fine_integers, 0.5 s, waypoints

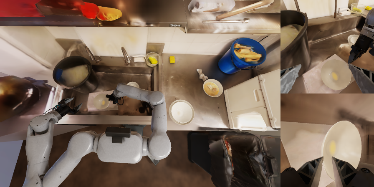R 326 214 110, -20 60 -78, -4 79 61, 14. L 254 393 332, 74 -33 -58, -41 -91 0, 83. Camera 89 -96 1140, 30 2 -95, 6 -100 0
32602,21356,10972,1535,-28007,-9557,1381,25390,39299,33159,25773,-5593,13224,8260

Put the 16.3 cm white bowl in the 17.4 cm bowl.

32407,22538,8001,1581,-27976,-9497,1380,25390,39299,33159,25773,-5593,13224,8260
